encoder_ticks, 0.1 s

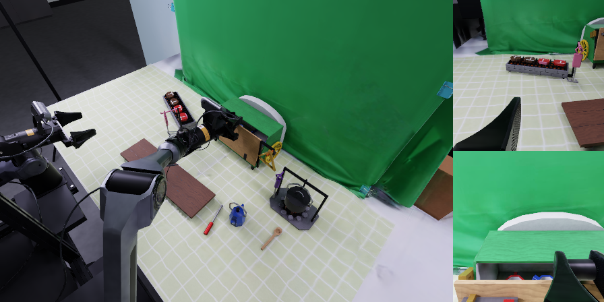R joints 40 129 -91 62 -44 -48, 556 -24 180, 99 1 -14, 1 -100 1, 26. L joints 4 0 2 -12 15 15, 181 297 168, 98 1 -19, 1 -100 -3, 100. Camera 125 -444 698, 45 48 -75, 74 -68 0
2499,3521,1009,2754,1546,1504,26,2091,2043,2069,1909,2215,2215,100

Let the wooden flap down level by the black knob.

2545,3453,1138,2760,1495,1545,0,2091,2043,2069,1909,2215,2215,100
